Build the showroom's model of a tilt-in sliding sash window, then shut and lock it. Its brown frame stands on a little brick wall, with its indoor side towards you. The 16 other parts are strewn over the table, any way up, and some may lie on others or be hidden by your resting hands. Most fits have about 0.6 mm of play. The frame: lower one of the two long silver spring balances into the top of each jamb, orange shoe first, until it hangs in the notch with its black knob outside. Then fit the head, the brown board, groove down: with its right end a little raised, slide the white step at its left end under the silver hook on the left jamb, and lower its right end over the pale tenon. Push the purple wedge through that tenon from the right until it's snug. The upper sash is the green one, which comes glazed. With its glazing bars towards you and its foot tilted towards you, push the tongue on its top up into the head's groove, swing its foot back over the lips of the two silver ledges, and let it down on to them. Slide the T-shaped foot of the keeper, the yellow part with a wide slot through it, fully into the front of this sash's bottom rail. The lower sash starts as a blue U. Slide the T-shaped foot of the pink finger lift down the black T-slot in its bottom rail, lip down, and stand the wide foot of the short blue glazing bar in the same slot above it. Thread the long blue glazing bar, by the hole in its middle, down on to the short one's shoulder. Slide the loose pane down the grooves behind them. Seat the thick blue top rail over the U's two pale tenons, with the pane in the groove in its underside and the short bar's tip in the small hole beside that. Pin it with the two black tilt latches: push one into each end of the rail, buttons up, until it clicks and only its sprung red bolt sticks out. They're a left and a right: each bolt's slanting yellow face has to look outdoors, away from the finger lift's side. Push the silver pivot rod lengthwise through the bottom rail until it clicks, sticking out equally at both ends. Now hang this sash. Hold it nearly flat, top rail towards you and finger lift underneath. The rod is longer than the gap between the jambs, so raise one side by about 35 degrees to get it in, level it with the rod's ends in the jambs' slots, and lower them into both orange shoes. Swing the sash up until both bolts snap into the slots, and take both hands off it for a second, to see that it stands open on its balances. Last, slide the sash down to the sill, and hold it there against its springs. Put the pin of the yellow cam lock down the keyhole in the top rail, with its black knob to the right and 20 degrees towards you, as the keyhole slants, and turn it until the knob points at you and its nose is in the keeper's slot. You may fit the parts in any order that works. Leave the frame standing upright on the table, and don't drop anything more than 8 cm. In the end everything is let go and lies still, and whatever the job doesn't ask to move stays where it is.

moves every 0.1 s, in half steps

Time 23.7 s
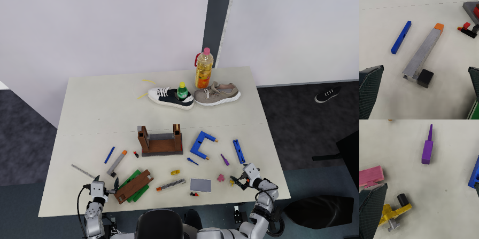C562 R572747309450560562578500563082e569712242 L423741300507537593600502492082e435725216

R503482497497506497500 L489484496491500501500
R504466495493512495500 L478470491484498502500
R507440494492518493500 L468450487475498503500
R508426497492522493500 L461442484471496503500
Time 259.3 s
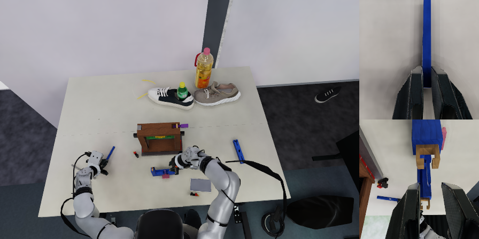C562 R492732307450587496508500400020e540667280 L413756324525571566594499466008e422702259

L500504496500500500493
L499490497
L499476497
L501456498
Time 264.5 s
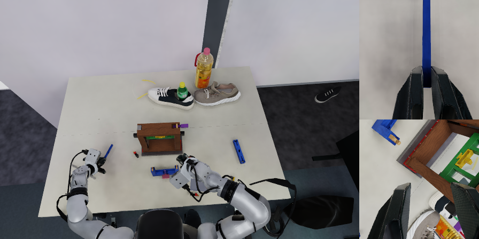C562 R505703307465583543435445553037e557656258 L413748324525571566594499466008e419697256

R510488497482540508500
R508488497484536507500
R505494498490524504500 L527486492497508492493
R503498499494512504500 L554472485494516483493
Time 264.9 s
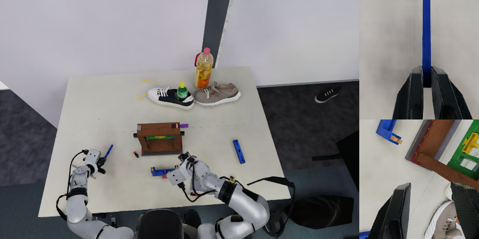C562 R506701307470585543447447567037e555654258 L413748323525571566594499465008e418696256

L551476486496514483493
L556474484495516481493
L562470480495518481493
L568468476491518479493
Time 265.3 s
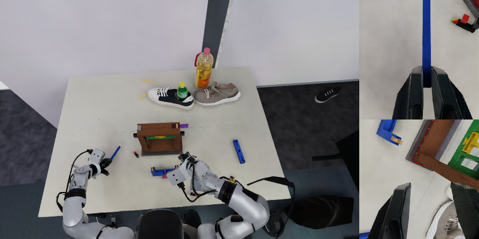C562 R506701307470585543449448568037e555654258 L423743320539570560589488456008e417693253

L573464473492520477493
L577462470492520477493
L575462468492520477493
L578462467490520477493
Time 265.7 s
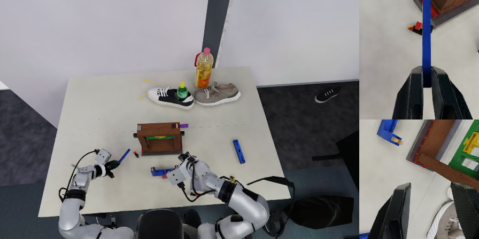C562 R506701307470585542449448568037e555655258 L436736314556567550580474445008e416689251

L576462466489522478493
L574462465489522478493
L574460465487522478493
L575460463487520478493
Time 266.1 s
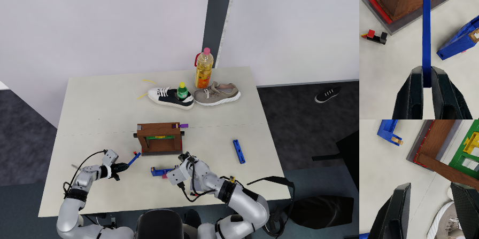C562 R506701307470585542449448568037e555655258 L447730309567563539570463439008e416687251

L572462464487520480493
L572462464487522480493
L573458469487522478493
L568462471487520478493
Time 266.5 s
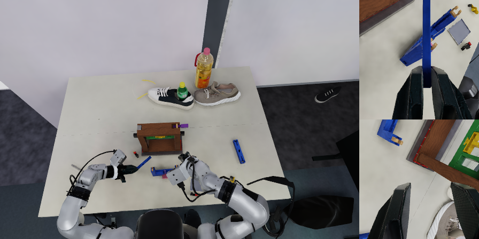C562 R506701307470585542449448568037e555655258 L459724304578557526557452434008e416686252

L568460476486520477493
L573458480484522474493e514520534
L562462484487518478493e513520531
L559462492488516476493
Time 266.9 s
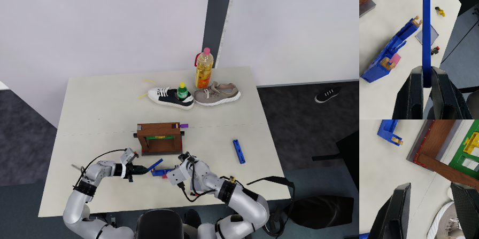C562 R506701307470585542449448568037e555655258 L471718301587548511541440431008e418689257

L564460496484518474493
L557464497486516475493
L549472500485512479493
L547480502484510481493
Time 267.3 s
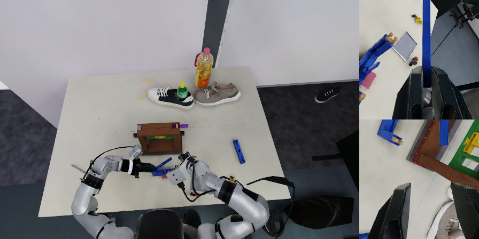C562 R506701307470585542449448568037e555655258 L482712301594535499525430434008e423691265

L549480500486512481493
L537484500489510485493
L530486499490508487493
L528488500491506490493
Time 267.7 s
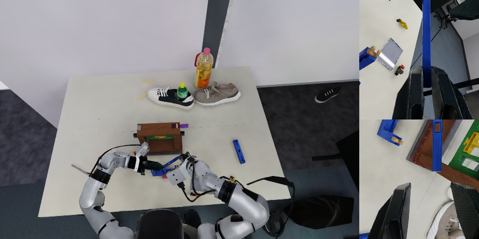C562 R506701307470585542449448568037e555655258 L488710302596528492517424437008e427692269

L524490499490506492493
L522492498492506493493
L520492497492506493493e516514513
L520492497494506493493e517514511
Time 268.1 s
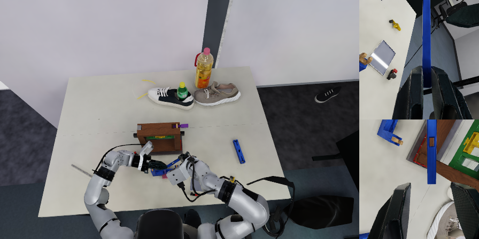C562 R506701307470585542449448568037e555655258 L492709302596524488513421440008e430693272

L517492500496504494493
L511494500498502495493
L508494497
L506494496
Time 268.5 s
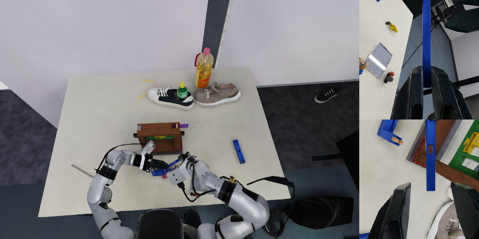C562 R506701307470585542449448568037e555655258 L493709302597522487510420441008e432695273

L506496496
L506496496
L504496495
L503496497
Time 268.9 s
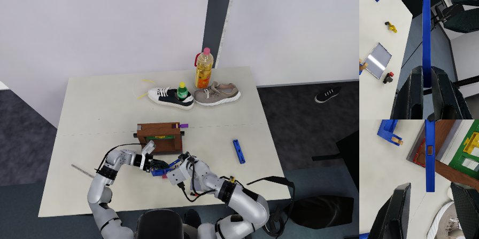C562 R506701307470585542449448568037e555655258 L494709302597521487510420441008e432695273

L503496497
hold
hold
hold
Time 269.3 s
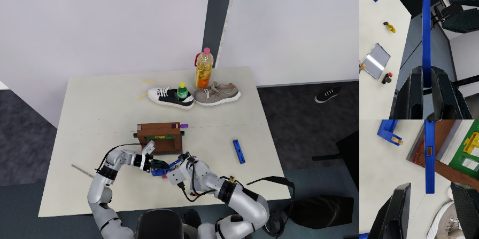C562 R506701307470585542449448568037e555655258 L494708302597521487509419441008e432695273

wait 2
R493512506502498501495
R489520511502496501495
R487524512
R490514509
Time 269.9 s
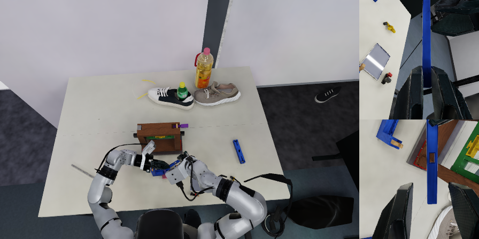C562 R505705308469586542448448568033e554655260 L494708302597521486509419441008e432695273

R493510508504498501500
R494510509
R494514509
R495512507
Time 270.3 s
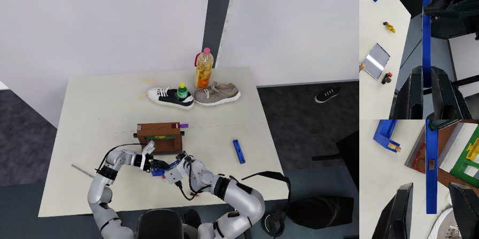C562 R503707309468585542448447567033e553655262 L494708302597521486509419441008e432695273

R497510507
R497510507
R500508506
R500504504
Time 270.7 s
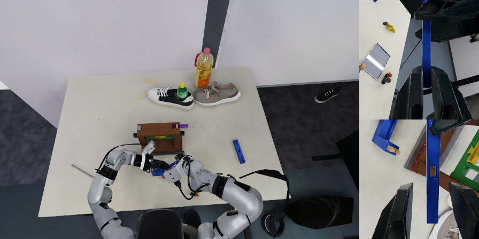C562 R502709310468585542448447567033e552655263 L494708302597521486509419442008e432695273

R503500503
R503500503
R503500503503500499467
R503500503503500499467
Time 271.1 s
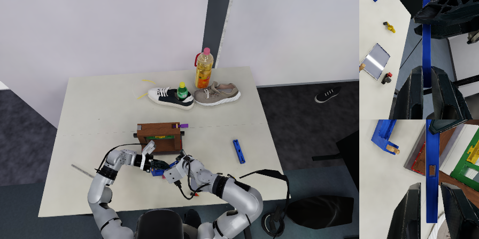C562 R503709310468585542448447567014e552655263 L494708302597521486509419441008e432695273

R502500501503500499482
R502500501500500500491
R500500500500500500491
R500500500500500500491
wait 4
L500500500500500500514
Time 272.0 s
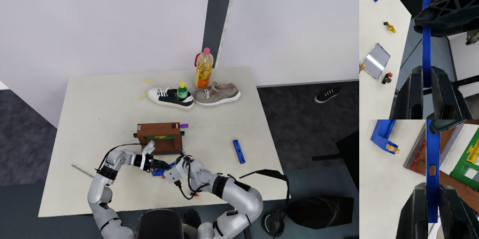C562 R503709310468585543448447567010e552655263 L494708302597521487509419441009e432695273

L500500500500500500507
hold
hold
hold
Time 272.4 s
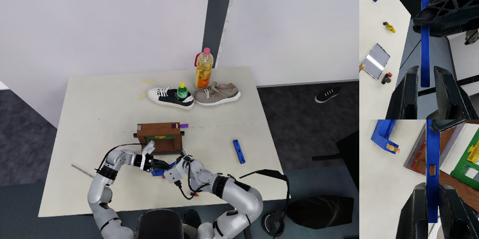C562 R503709310468585543448447567010e552655263 L494708302597521486509419441015e432695273

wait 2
L484498502
L466494504
L452496507
L449496510
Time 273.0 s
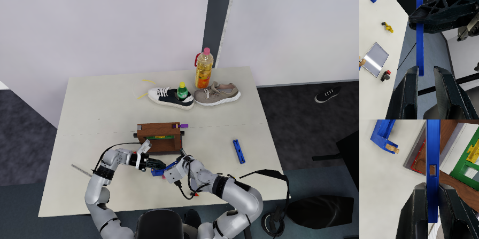C562 R503709310468585543448447567010e551655264 L489706302597519486507419441015e430693272

R494510498491506501491 L451492493500498504540
R486520497480512503491 L451484476500496504540
R480532496470520505491 L445508480505484504531
R478534496467526506491 L446532495508472501512
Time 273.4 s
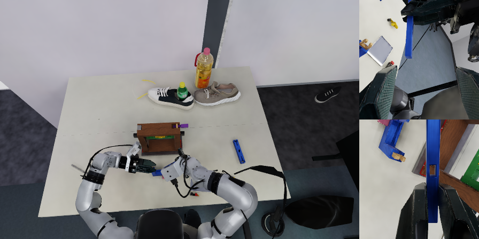C562 R501713310471589535453455576010e548655267 L479706300597522493514420441057e424691266

R484520498478518506491 L465528506508478501500
R484518498476520506491 L465524512511478500500
R480526496472520506491 L453534516513470501500
R484522496477518504491 L457532511510474502500
